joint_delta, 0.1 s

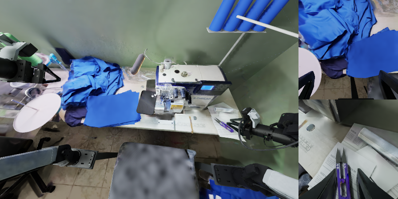R joints -35 79 31 -31 -44 -70, 243 -428 56, 51 49 -71, 65 -76 -6, 32. L joints 13 77 97 -83 6 11, 278 447 314, 46 1 -89, 1 -100 0, 98. Camera 62 -3 566, 50 8 -86, 9 -100 -4

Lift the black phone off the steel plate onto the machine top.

R499489510501506504501
